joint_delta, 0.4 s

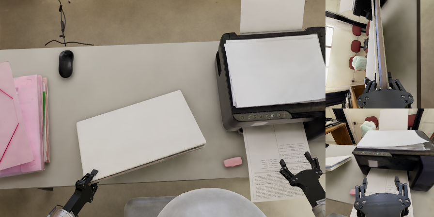R joints -68 9 34 -126 29 -6 35, 246 -325 191, 92 25 -30, 25 -97 -3, 71. L joints 66 28 -21 -117 51 -34 4, 227 261 119, 80 -47 -38, -48 -12 -87, 25. Camera 103 60 1147, 31 -1 -95, -3 -100 0

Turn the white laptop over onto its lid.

L496699334413085631164475
